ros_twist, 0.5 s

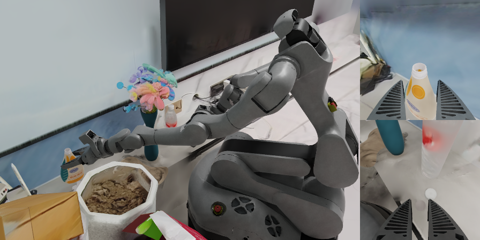R 410 -169 25, 49 23 -84, 42 -91 -1, 41. L 834 274 115, 85 10 -51, 11 -99 0, 83. Camera -94 1233 1180, 31 -76 -56, -92 -38 0

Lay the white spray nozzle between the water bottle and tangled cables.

right_twist: {linear: {x: -0.021, y: -0.011, z: 0.053}, angular: {x: 0.00, y: 0.00, z: 0.00}}
right_gripper: {position: 0.042}
left_twist: {linear: {x: -0.012, y: -0.001, z: 0.010}, angular: {x: 0.00, y: 0.00, z: 0.00}}
left_gripper: {position: 0.084}
